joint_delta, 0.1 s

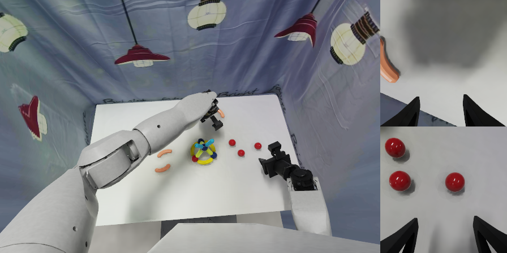R joints 29 -5 -10 105 21 -29 33, 381 -279 83, 61 19 -77, 39 -92 8, 60. L joints 39 15 -70 -62 -59 -5 61, 606 -15 63, 23 -2 -97, -55 82 -15, 47. Torso joints -123. Base. Head 0 65. Camera 161 60 897, 41 0 -91, 0 -100 0

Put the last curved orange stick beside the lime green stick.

R500500500500500500500501 L524453471550473470485501 B500500500
